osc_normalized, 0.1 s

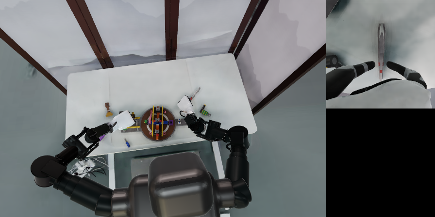R 519 -149 39, 37 -34 -87, 67 74 0, 18, tips -29 133 182, -35 168 191, -34 130 137, -57 133 135, -75 133 133. L 373 183 174, -1 -15 -99, 29 -95 14, 20, tips 46 131 180, 53 167 189, 48 129 136, 70 130 131, 89 132 128. Camera 40 19 1244, 36 -2 -93, -8 -100 -2

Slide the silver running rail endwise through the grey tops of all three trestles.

[-0.001, 0.003, -0.006, 0.000, 0.000, 0.000, 0.63, 0.000, 0.000, 0.000, 0.000, 0.000, 0.000, 0.000, 0.000, 0.000, 0.000, 0.000, 0.000, 0.000, 0.000, 0.000, 0.000, 0.000, 0.000, 0.000, 0.000, 0.000, 0.50, 0.000, 0.000, 0.000, 0.000, 0.000, 0.000, 0.000, 0.000, 0.000, 0.000, 0.000, 0.000, 0.000, 0.000, 0.000]
